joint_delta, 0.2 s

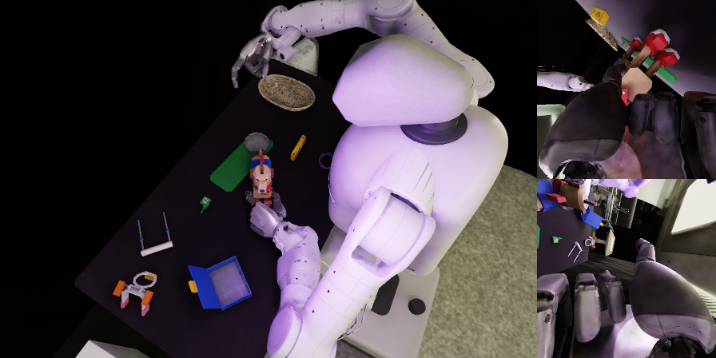R joints 110 -35 -32 63 -20 43 20, 504 -81 336, -56 79 -26, -77 -38 51, 82, tips -61 -48 201, -60 -146 201, -26 -77 96, -5 -81 91, 14 -87 80. L joints 21 -56 18 110 -98 -58 -22, 347 111 72, 50 -72 -49, 82 57 0, 55, tips -48 64 200, -49 131 199, -22 72 103, -2 75 100, 16 82 87. Camera 62 534 1045, 27 -43 -86, -85 -53 0

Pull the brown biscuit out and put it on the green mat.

R494489504545477450518502t500500500i500500500m500500500 L500500500500500500500484t500500500i500500500
